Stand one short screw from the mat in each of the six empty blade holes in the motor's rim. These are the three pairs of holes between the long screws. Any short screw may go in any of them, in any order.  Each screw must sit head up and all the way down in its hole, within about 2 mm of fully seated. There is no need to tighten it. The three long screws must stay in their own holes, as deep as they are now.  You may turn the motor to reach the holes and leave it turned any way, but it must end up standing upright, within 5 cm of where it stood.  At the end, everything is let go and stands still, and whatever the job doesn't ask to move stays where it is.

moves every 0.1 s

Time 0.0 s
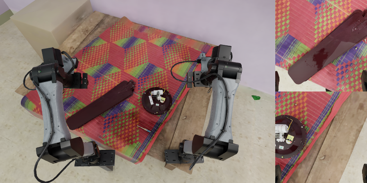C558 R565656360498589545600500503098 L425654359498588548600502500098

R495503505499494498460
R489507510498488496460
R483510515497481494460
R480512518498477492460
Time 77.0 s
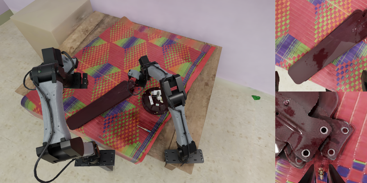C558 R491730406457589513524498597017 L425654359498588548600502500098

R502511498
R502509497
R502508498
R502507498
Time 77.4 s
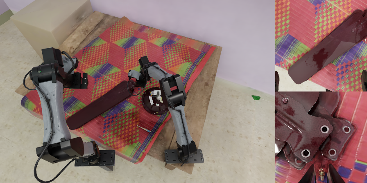C558 R491731406457590512524498597017 L425654359498588548600502500098

R502507498
R502507498
R502507498
R502507498
R502507498
R502505499
R501504499
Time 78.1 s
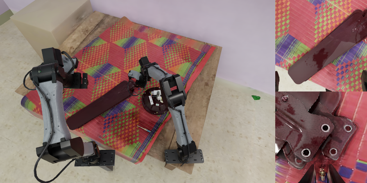C558 R491732405457590512524498597017 L425654359498588548600502500098

R501504499
R501504499
R501504499
R501504499
R501504499
R501504499
R501503499
hold
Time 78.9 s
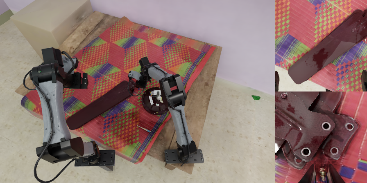C558 R491733405457590511524499597017 L425654359498588548600502500098

hold
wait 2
R500500500500500500495
R500500500500500500495
R500500500500500500493
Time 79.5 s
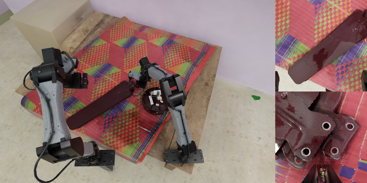C558 R491733405457590511524499597010 L425654359498588548600502500098

R500500500500500500494
R500500501500500500495
R500500500500500500495
R500500501500500500495
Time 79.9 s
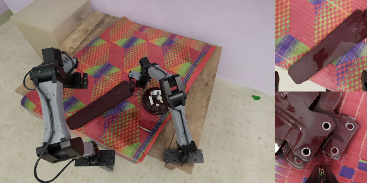C558 R491733405457590511524499597007 L425654359498588548600502500098

R500500501500500500495
R500500500500500500505
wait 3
R499482504504500501500
R497464507508500502500
R493452501508508502500
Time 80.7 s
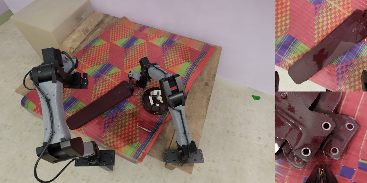C558 R491732405457589512524499597007 L425654359498588548600502500098

R489441496509515502500
R487441490507522501500
R483450484504526501500
R482464477501529501500
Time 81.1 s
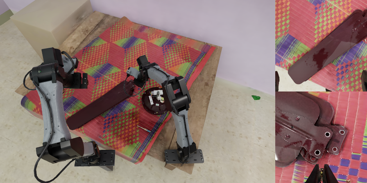C558 R489721403458588523538494592007 L425654359498588548600502500098

R485473474500531501500
R489476473500532502500
R490474474501533503500
R495475474501533504500
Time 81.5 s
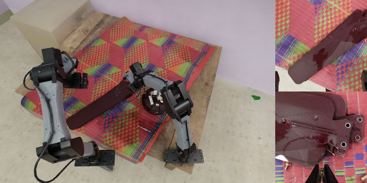C558 R484719391466589529563498578007 L425654359498588548600502500098

R499478474501533505500
R504487475501533504500
R507495476501533503500
R507504481501530502500
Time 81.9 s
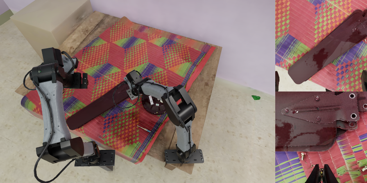C558 R485722382474590534582502557007 L425654359498588548600502500098

R506507487502526501500
R504505493503522500500
R502502496504518500500
R501500498504514500500
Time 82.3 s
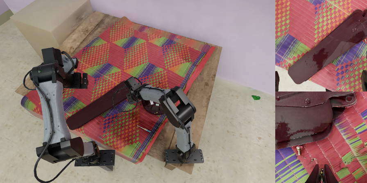C558 R486727378481591537591502541007 L425654359498588548600502500098

R501502498504511499500
R501503499504509498500
R500503498503507498500
R500505498503507498500
